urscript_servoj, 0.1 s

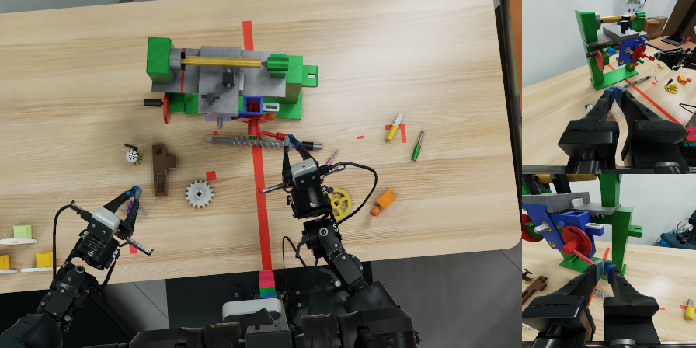R joints -7 14 -28 88 14 -14 6, 345 -68 170, 96 21 -18, 21 -98 -2, 0. L joints 7 -87 49 99 -58 -9 -40, 268 217 227, 78 -57 -26, -59 -81 0, 0. Camera 175 0 1470, 8 -1 -100, -9 -100 0
servoj([-0.1163, 0.2515, -0.4959, 1.5438, 0.2442, -0.2527, 0.1067]) # right
rq_move(255) # right
servoj([0.1143, -1.5146, 0.8604, 1.7359, -1.0133, -0.1584, -0.6988]) # left
rq_move(255) # left

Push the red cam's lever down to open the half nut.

servoj([-0.1104, 0.2425, -0.4990, 1.5065, 0.2447, -0.2445, 0.1316]) # right
